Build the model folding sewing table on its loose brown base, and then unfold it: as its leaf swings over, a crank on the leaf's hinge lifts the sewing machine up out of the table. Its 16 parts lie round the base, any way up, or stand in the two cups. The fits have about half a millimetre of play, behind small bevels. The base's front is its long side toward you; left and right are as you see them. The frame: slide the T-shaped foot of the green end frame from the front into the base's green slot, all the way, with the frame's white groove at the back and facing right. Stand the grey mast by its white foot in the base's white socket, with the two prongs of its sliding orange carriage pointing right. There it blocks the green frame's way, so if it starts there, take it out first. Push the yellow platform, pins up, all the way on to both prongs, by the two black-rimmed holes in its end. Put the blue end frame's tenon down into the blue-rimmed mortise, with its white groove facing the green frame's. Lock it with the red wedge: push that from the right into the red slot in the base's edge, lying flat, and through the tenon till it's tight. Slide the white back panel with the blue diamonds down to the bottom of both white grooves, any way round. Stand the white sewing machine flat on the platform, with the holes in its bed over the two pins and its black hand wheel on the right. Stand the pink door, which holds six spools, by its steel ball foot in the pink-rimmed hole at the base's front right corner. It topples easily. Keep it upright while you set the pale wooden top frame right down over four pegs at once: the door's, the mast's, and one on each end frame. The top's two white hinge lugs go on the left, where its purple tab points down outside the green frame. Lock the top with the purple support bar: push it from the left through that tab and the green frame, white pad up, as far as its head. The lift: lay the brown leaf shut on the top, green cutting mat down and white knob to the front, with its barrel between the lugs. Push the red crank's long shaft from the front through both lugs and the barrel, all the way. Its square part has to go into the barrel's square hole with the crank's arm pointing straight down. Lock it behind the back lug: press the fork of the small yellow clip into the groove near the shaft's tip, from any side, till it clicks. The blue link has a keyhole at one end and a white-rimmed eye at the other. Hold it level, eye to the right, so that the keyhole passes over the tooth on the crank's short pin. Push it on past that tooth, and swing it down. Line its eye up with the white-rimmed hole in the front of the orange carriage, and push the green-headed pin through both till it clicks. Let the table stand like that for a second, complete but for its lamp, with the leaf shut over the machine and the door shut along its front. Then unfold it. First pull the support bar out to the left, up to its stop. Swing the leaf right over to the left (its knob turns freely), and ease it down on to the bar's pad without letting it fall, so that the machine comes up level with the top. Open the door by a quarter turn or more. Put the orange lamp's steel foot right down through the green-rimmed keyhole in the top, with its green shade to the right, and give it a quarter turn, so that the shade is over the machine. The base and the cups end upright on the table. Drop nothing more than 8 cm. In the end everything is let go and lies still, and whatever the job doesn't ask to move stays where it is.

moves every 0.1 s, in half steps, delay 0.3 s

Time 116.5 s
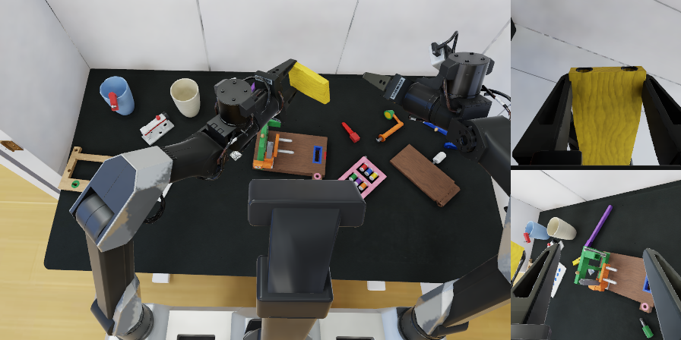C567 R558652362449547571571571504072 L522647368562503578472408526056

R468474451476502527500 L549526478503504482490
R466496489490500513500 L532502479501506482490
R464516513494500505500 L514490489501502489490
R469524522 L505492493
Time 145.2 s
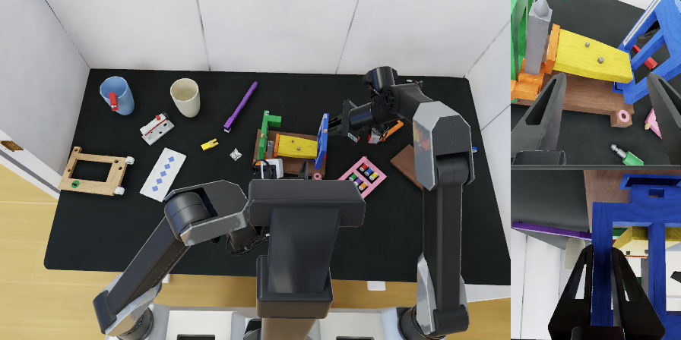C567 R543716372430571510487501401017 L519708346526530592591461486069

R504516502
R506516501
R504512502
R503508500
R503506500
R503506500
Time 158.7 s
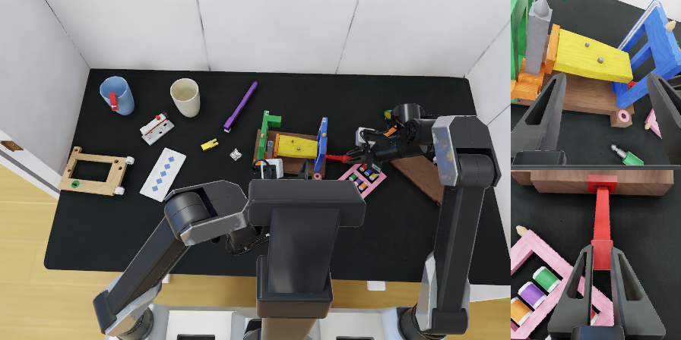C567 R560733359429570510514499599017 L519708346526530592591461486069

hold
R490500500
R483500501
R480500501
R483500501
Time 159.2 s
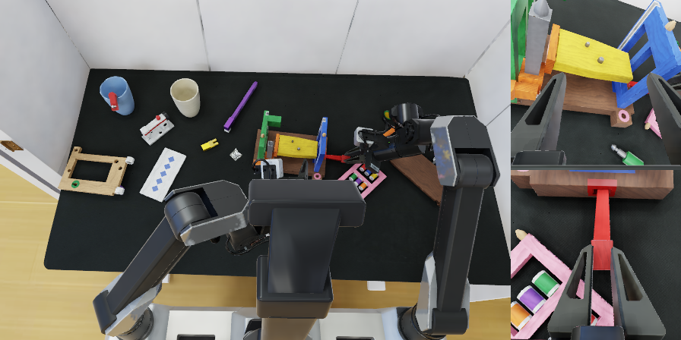C567 R559733359429570510514499599017 L519708346526530592591461486069

R490500500
R490500500
R487500500
R487500500
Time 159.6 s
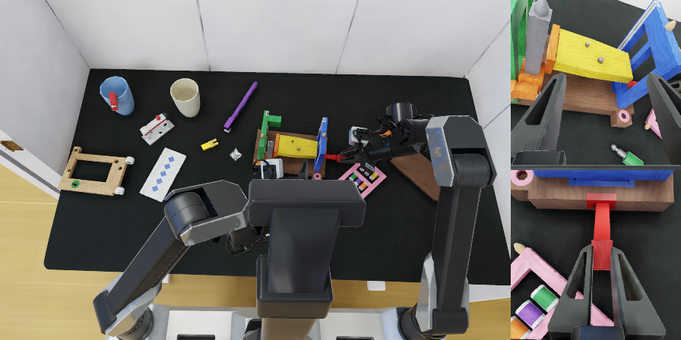C567 R556733360430570510514499599017 L519708346526530592591461486069

R494500499
hold
hold
hold
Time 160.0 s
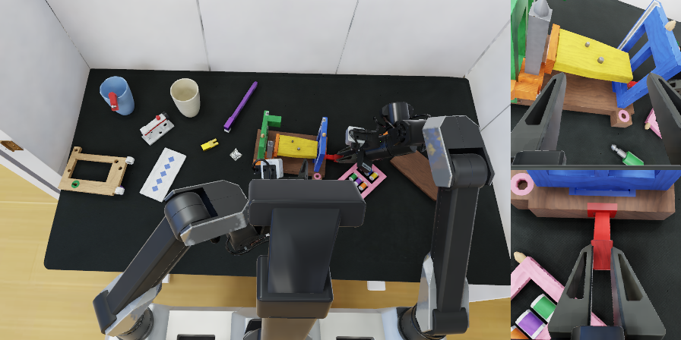C567 R555733360429570510513499599017 L519708346526530592591461486069

R490500503
R483498504
R481500502
R484498503
R485498504
R483498504
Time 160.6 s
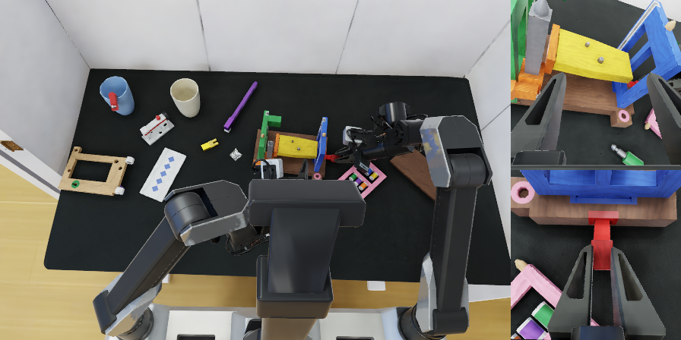C567 R552733360429570510513500599017 L519708346526530592591461486069

R488500504
R491500502
R491500502
R494500502
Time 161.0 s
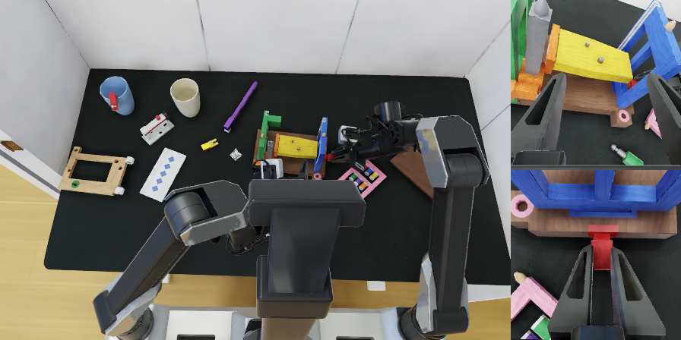C567 R550733360429570510513500599017 L519708346526530592591461486069

R494500502
R494500502
R494498502
R494498502
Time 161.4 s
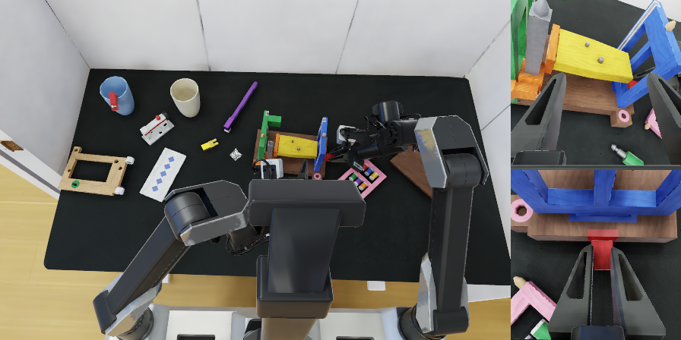C567 R549733360430570510514500599017 L519708346526530592591461486069

R496500501
R496500501
R496500501
R496500501
R496500501
R496498501
R497500503
R496498501
R496500501501500502518
R496498501501500502518
R497500500500500500514
R509502498
R509502498
R506500498
R504500499
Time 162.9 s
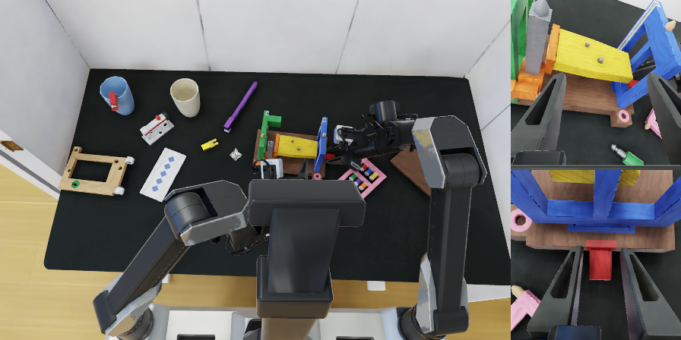C567 R548733361429570510513499599034 L519708346526530592591461486069

hold
hold
R512492498
R522484498
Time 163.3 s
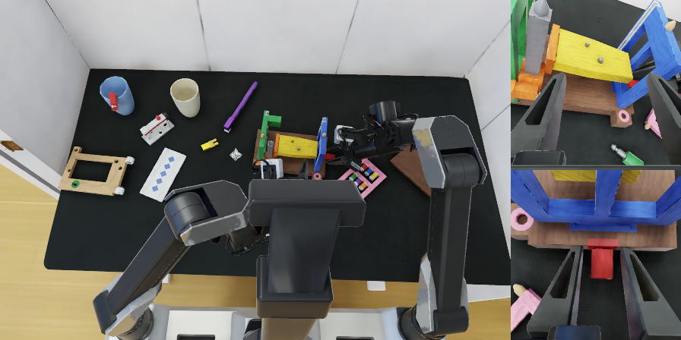C567 R548733360429570510513499599034 L519708346526530592591461486069

R528474500
R528466500
R526468500
R523472500
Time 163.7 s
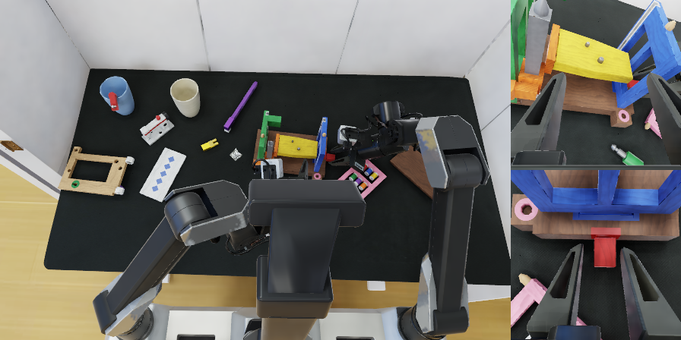C567 R552731359430570509514501599034 L519708346526530592591461486069

R511484501
R504492502
hold
hold
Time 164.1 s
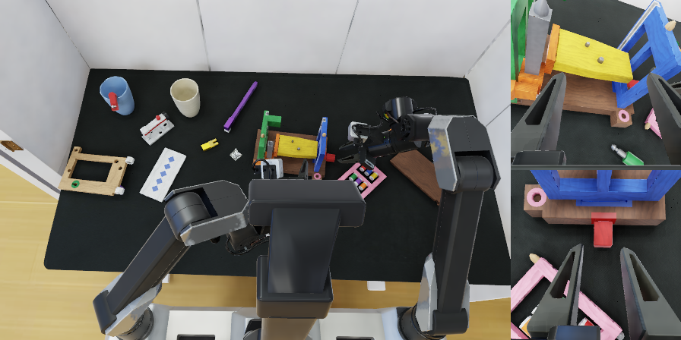C567 R556727359430570510514501599034 L519708346526530592591461486069

hold
L491504508498502510516
L481508515494504521516
L467498504490508532509
L459482487488510536500
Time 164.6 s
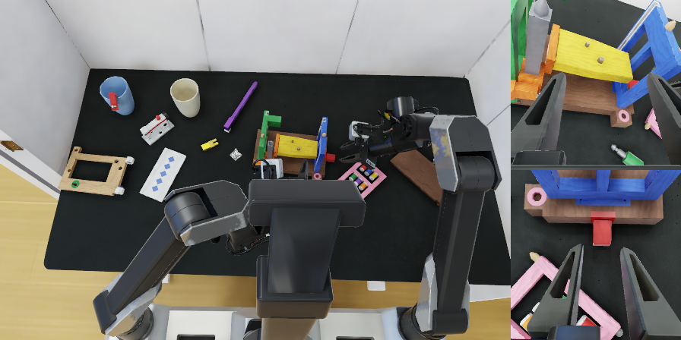C567 R556727359429570510514500599034 L519709345526531591592464486077

L448462465487514541500
L439452449485518545500
L426442447487518544500
L416436450490518544500
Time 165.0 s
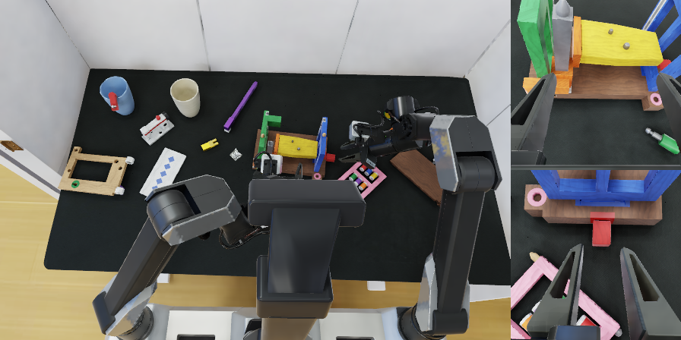C567 R556726359429570510514500599034 L511710343522547586598490481085

L405438461488518543500
L401440472487516541500
L392442500485512538500
L390444522482508538500
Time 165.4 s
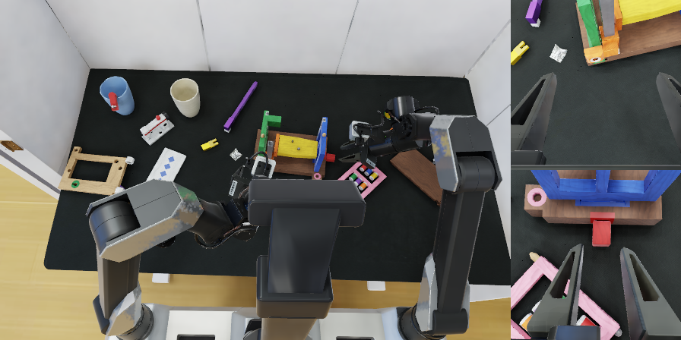C567 R556726359429570510514500599034 L492701332512564576590525464085

L390458555479498528500
L397474576475494520500
L395500587474486513500
L398522587472482507500
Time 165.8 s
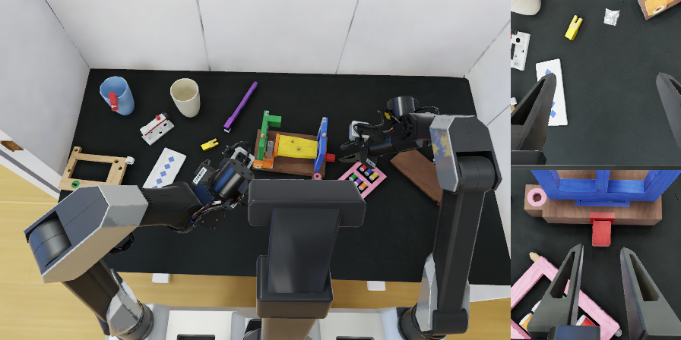C567 R556726359429570510514500599034 L472694337499577564578540452085

L394548573468480502500
L393562561468480498500
L391578531461480493500
L392588510458478490500
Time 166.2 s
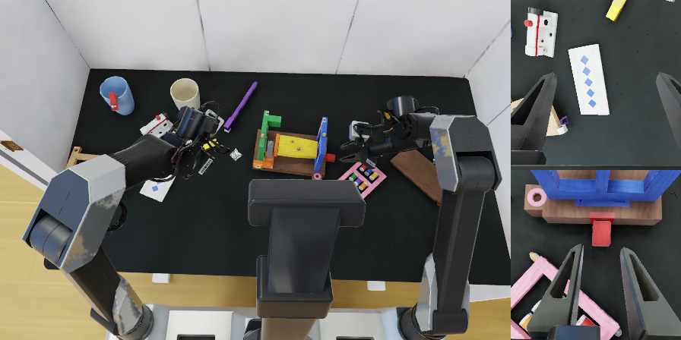C567 R556726359429570510514500599034 L455697351492587549580535452085

L410590478456478490500
L428588455456478487500
L454574447462484487500
L469562448470488491500
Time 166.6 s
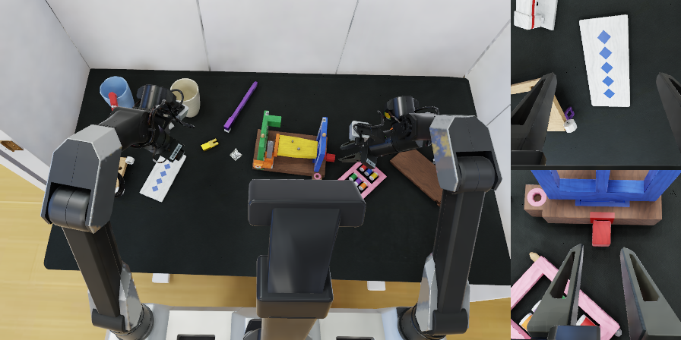C567 R556726359429570510514500599034 L435712353494597523588516456085

L486548460479494494500
L493538472486496496500
L497522487493498498500
L499510496
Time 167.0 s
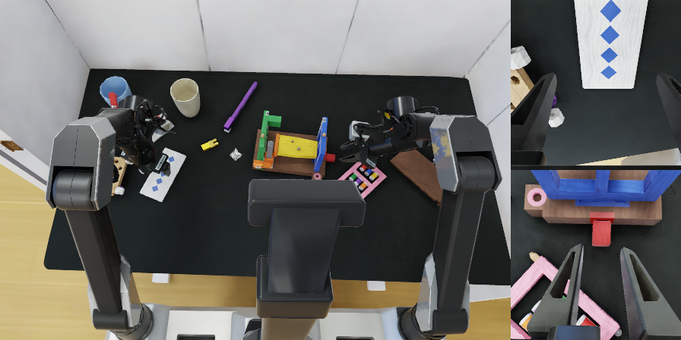C567 R556726359429570510514500599034 L429724344500600502592501462085

hold
hold
hold
L502518499500500503500
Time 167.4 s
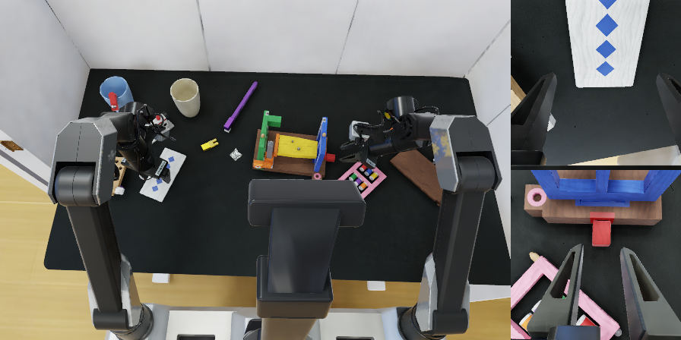C567 R556726359429570510514500599034 L429726342501600500593499462085

L503532497
L503532495
L502528496
L502524499
L500522497
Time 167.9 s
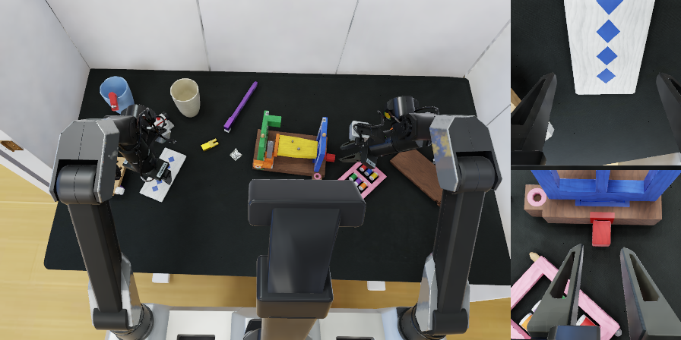C567 R556726359429570510514500599034 L429731342501600500593499462085

L500520497
L502516499
L502514499
L500514500
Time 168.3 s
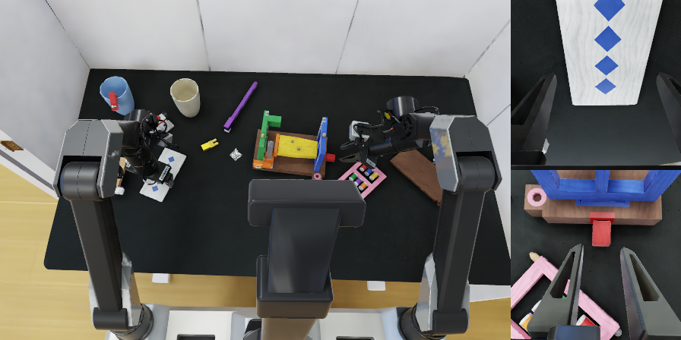C567 R556726359429570510514500599034 L429735342501600500593499462085

L499514498
L499510498
L500504497
hold
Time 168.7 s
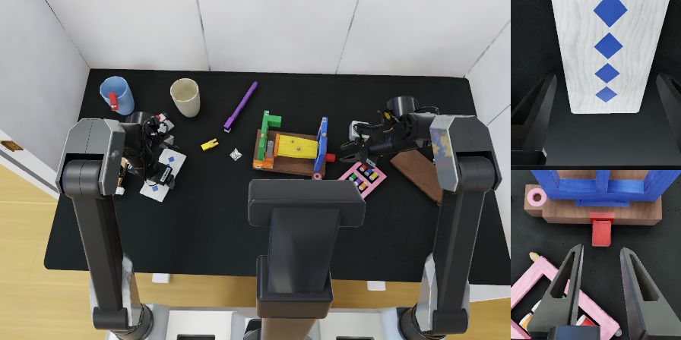C567 R556726359429570510514500599034 L429737342501600500593499462085

hold
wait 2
L500500500501502502460
L500500500501502502460
L500500500500500500460
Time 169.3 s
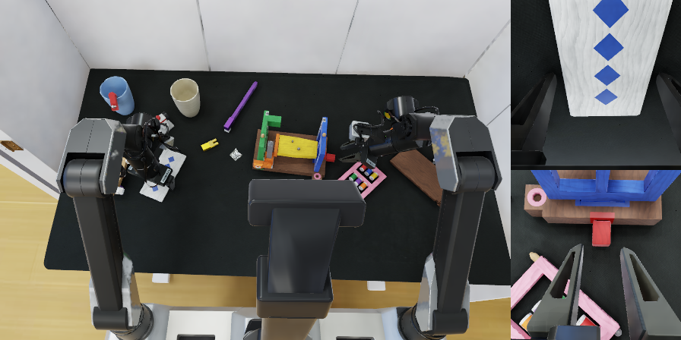C567 R556726359429570510514500599034 L429738342500600499593500462078

L500500500500500500460
L501500502500500500460
L501500502500500500460
hold
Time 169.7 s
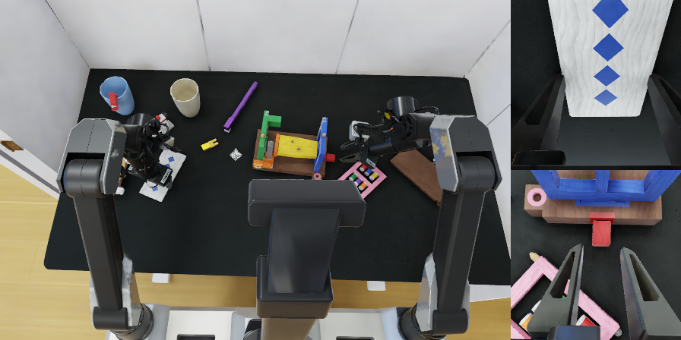C567 R556726359429570510514500599034 L429738342500600500593500462070

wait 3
R487484497507490499487 L500482500
R475466492514482499487 L498464501
R472436494523476497493 L507440502503502497490
R471414493527472496500 L513424503505502496490
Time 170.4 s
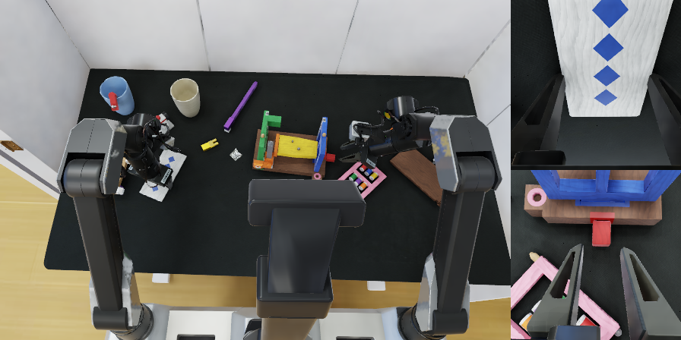C567 R556726359429570509511499599029 L429737341500600498593499462070

R472392494536468494500 L538412487504506489490
R468382492545462495500 L562408475506512482490
R463384486547460498500 L584408461504518476490
R464394480547460498500 L593410453503520472490
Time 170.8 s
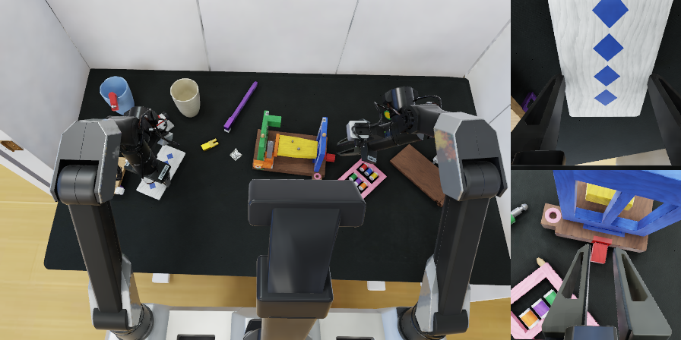C567 R550708357430570509487475596022 L434723339505600498591494459069

R459408469544456500500 L601418450502522468490
R455414464542454502500 L605426449501524466490
R451430449537452504500 L613436458498528463490
R447440437533450506500 L620444467494530458490
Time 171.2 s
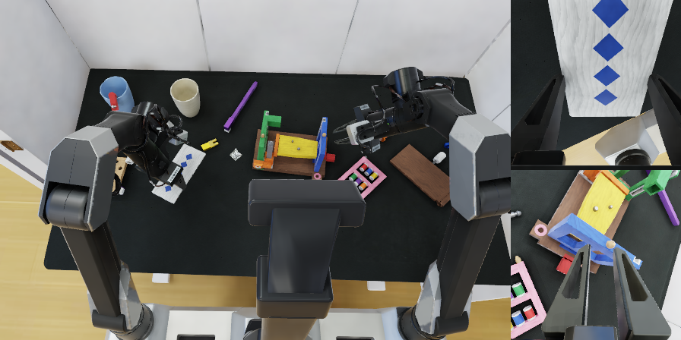C567 R542687353427568510460446574022 L453707329525597495581476447069

R447468422519450505500 L626466488492532458490
R447488412507454502500 L631488503489532460490
R454514424496468498500 L625514515487528464490
R461530439489478496500 L616530519488526469490
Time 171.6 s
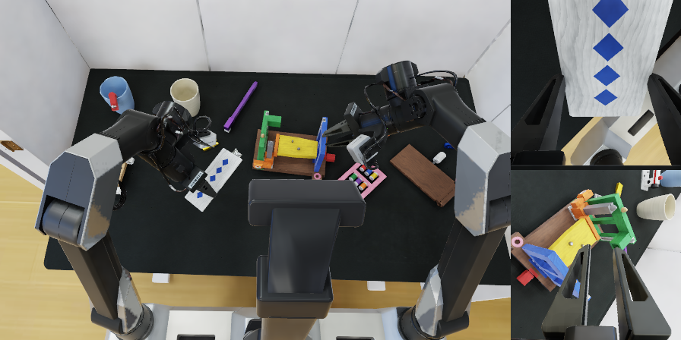C567 R532678340424565497441432544022 L478697323551584483558452434069

R470532460489488496500 L595530513487522474490
R474530477493494498500 L583524505488520476490
R485520491 L559510493492514483490
R493510495 L541498487494510489490
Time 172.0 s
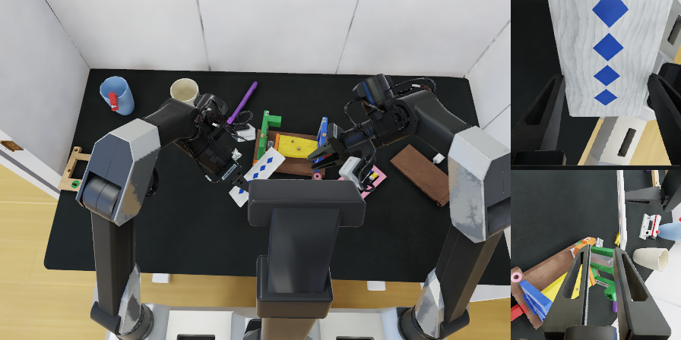C567 R525681329426565483434435538022 L500699326564569467533436431069

R497504500 L521494491497506493490
L507498497
hold
hold
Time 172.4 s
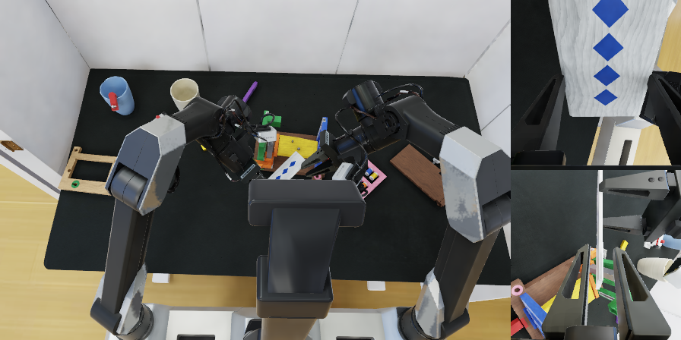C567 R524683328426565482434435538022 L507699324567564461525432431069

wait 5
R487514497500500497500
R478524495
R478522492
R484518493
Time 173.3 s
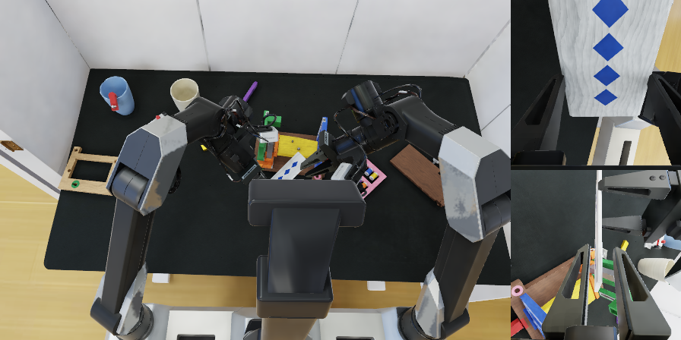C567 R523684329427566483434436539022 L507699324567563460524431431069

R483514495
R485512494
R488512494
R492508496
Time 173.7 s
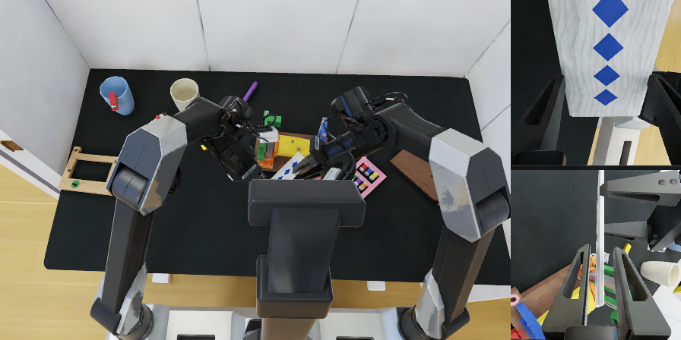C567 R519688327427566483433436538022 L507699324567563460524431431069

R490508498
R490510498
R489510496
R495506497
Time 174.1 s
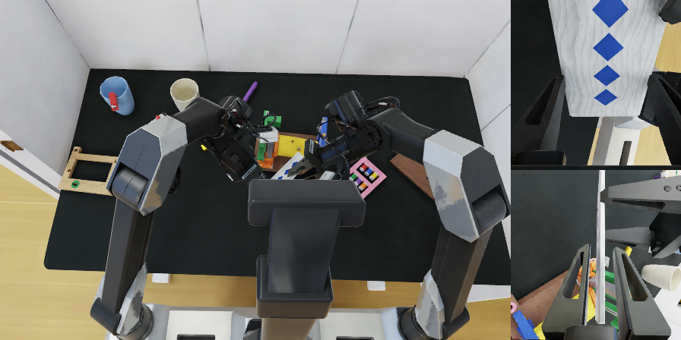C567 R517690327427566483433436538022 L507699324567563460524431431069

hold
hold
hold
R501498502500500500478
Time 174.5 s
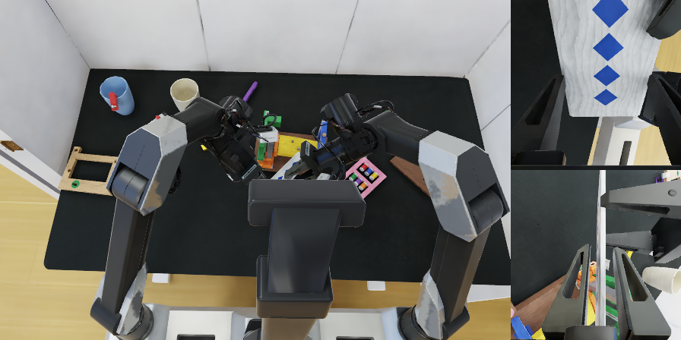C567 R516691326427566482433436538022 L507699324567563460524431431069

R500498500500500500478
R500500500500500500492
hold
hold
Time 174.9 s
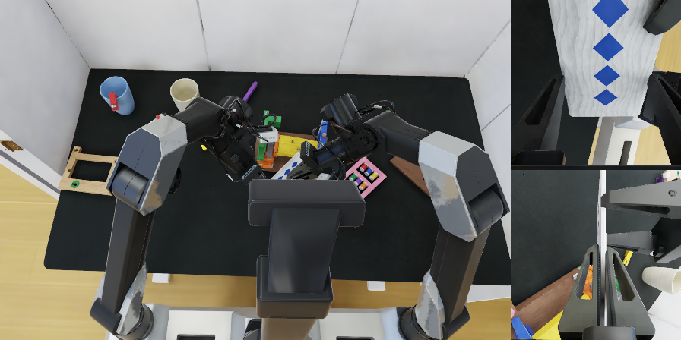C567 R516691326427566482433436538005 L507699324567563460524431431070

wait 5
L500500500500500500515
L500500500500500500515
L500500500500500500512
hold
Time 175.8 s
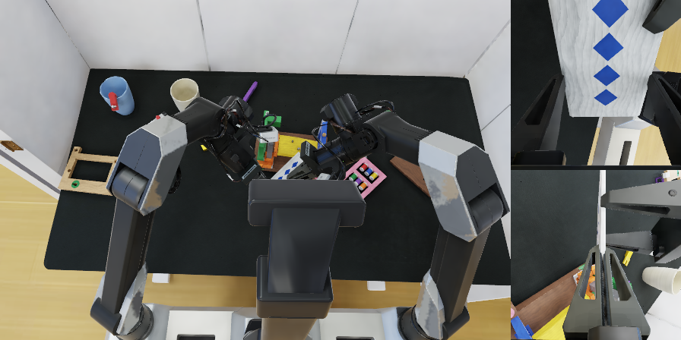C567 R516691326427566482433436539005 L507699324567563460524431431071

hold
hold
hold
hold
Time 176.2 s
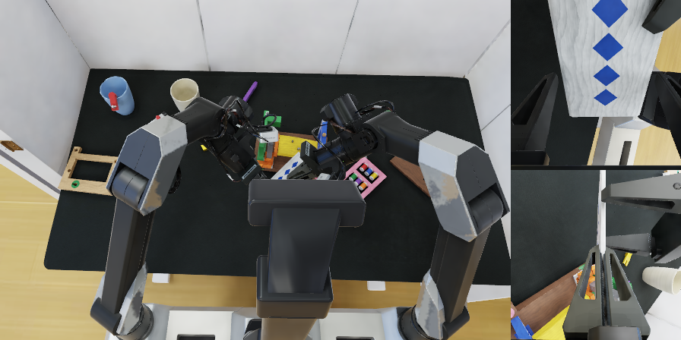C567 R516691326427566482433436538005 L506699324567563460524431431083

hold
L491490508
L479480515
L474474521
L471474521
L477480516
L483484514
L492492509
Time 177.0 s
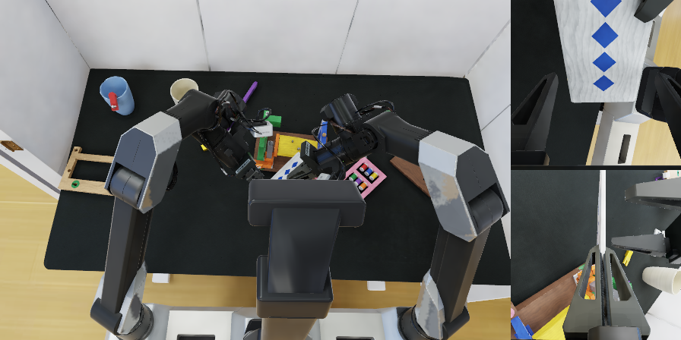C567 R516691326427566482433436539005 L502695326567563460523432431083

L497498505
hold
hold
hold
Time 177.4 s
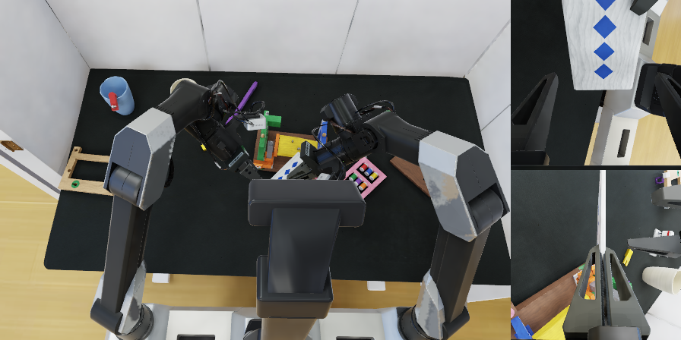C567 R516691326427566482433436539005 L500693328567563461524432431083

R509506508495508494496
R518512516492518486496
R545526502492526471496
R571536486493528459496
R591512486492538468496
R602488500494550479496
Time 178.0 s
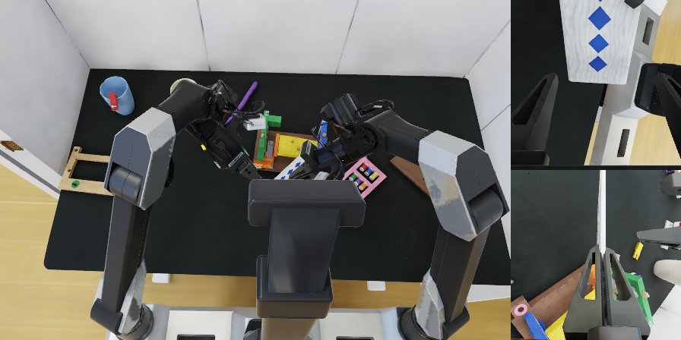C567 R522696327436576488430450551005 L500693328567563460524432431083

R561446546492550512496
R509416588489544540496
R487412618488540546496
R486420622484536544496
